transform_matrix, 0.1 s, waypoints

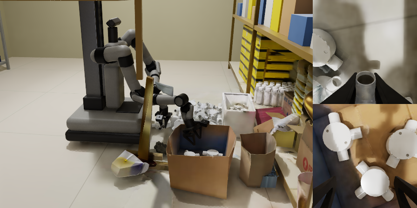R 518 -306 125, 39 -10 -92, -41 -91 -8, 79. L 310 -57 87, 0 -1 -100, -98 20 -1, 23. Camera 462 -1811 885, -11 93 -34, 99 11 0
right matrix: 0.826 -0.406 0.391 0.518 -0.401 -0.911 -0.097 -0.306 0.395 -0.076 -0.915 0.125; gripper: 0.079
left matrix: -0.197 -0.980 0.004 0.310 -0.980 0.197 -0.014 -0.057 0.013 -0.007 -1.000 0.087; gripper: 0.023

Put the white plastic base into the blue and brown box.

right matrix: 0.756 -0.335 0.563 0.541 -0.347 -0.933 -0.090 -0.312 0.555 -0.128 -0.822 0.169; gripper: 0.080
left matrix: -0.202 -0.979 -0.012 0.302 -0.979 0.202 0.001 -0.059 0.001 0.012 -1.000 0.116; gripper: 0.000
